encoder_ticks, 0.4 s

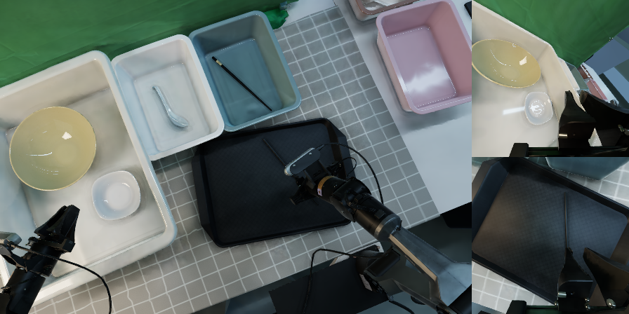R joints 18 78 -38 0 31 0, 269 -205 76, 36 11 -93, 31 -95 0, 28. L joints 38 84 -52 -78 66 71, 360 322 227, 75 -56 -34, -29 -75 60, 22. Camera 217 0 982, 17 -7 -98, -34 -94 0
2247,2930,1616,2050,2406,2050,28,2482,3000,1458,1155,2800,2850,22

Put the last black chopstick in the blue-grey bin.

2259,2918,1629,2042,2405,2065,29,2482,3000,1458,1155,2800,2850,23
